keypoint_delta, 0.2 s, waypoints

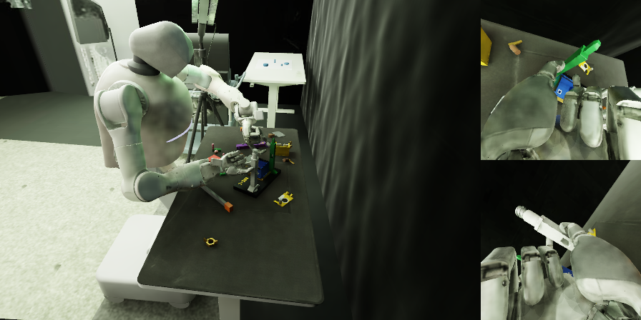R 56 669 1015, 77 -35 -53, -47 24 -85, 26, tips -51 -78 195, -49 -112 195, -28 -80 96, -7 -84 89, 10 -90 78. L 124 667 1167, 82 35 -46, -54 20 -81, 31, tips -44 74 195, -42 112 194, -26 77 97, -6 79 93, 13 85 83. Camera 816, 0 53 85, 100 0 0

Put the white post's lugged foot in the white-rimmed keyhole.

R500506500488506478512494522t500500500i500500500 L501499499497503497502500504t500501500i500499500l500500500
